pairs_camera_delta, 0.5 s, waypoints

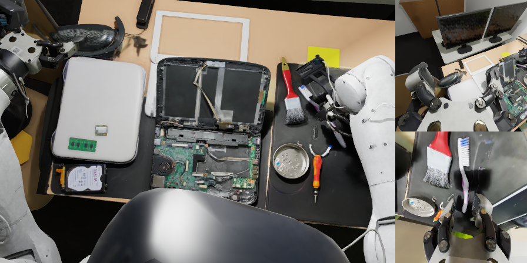R 327 -47 1007, -1 18 98, 84 -53 11, 39. L -259 -207 735, 48 -77 43, 87 49 -10, 120. Camera 1024, 0 -21 -98

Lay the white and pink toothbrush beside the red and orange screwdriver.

R: position x=+2 y=-1 z=+4 rotation rx=-1.7 ry=+0.4 rz=-1.1 grip=-1
